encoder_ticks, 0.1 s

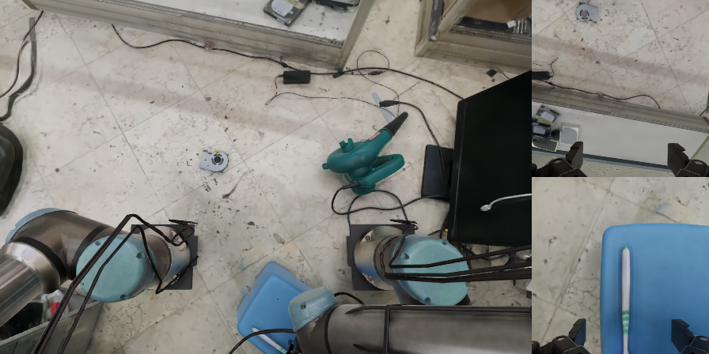R joints 200 -91 145 -144 -90 -126, -235 -23 210, 0 0 -100, 83 -56 0, 87. L joints 72 -126 111 -103 -81 -15, 379 338 632, 50 0 -87, 1 100 0, 88. Camera 75 2 941, 17 2 -99, 0 -100 -2
4321,1010,3699,413,1023,617,87,2863,614,3308,873,1123,1876,88

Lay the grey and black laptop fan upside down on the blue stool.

4320,1012,3696,416,1021,616,88,2863,614,3308,873,1123,1876,88
